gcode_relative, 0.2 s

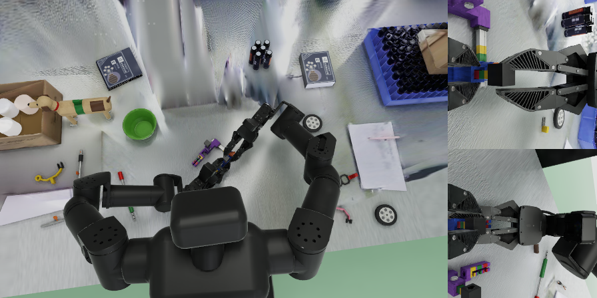R 353 -63 108, -62 61 -49, 70 72 2, 23. L 346 -55 46, 62 -60 -50, -70 -72 -1, 20. Camera 43 -41 1224, 30 -1 -96, -4 -100 -1

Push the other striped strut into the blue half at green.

T1 G91 G1 X0.0 Y0.1 Z-4.2 A0.0 B0.0 C0.0 S0.0
T2 G91 G1 X0.0 Y0.0 Z0.0 A0.0 B0.0 C0.0 S0.0
